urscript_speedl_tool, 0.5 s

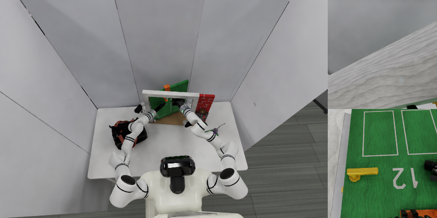R 52 1021 662, -38 37 84, -91 0 -41, 10. L -27 1125 669, 52 42 74, 57 -82 6, 0. Camera 1371, -2 87 49, 100 2 0

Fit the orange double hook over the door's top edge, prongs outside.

speedl(in_tool([0.021, 0.002, 0.007, 0.00, 0.00, 0.00]), a=5) # right
rq_move(255) # right
speedl(in_tool([0.001, 0.000, 0.000, 0.00, 0.00, 0.00]), a=5) # left
rq_move(255) # left
